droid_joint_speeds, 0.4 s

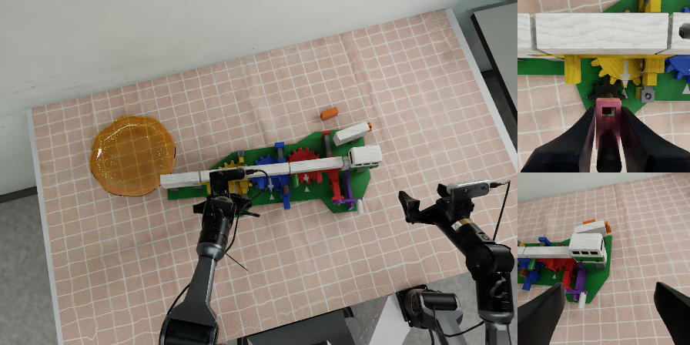R joints -17 49 -45 20 46 -17, 253 -316 259, 73 3 -68, -8 -99 -13, 90. L joints -24 107 -79 4 49 -17, 387 128 96, 26 -4 -97, -17 -99 0, 24. Camera 167 97 1180, 25 -7 -97, -27 -96 0

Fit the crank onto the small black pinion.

[0.00, 0.00, 0.00, 0.00, 0.00, 0.00, 0.11, 0.00, 0.00, 0.00, 0.00, -0.01, 0.00, 1.00]
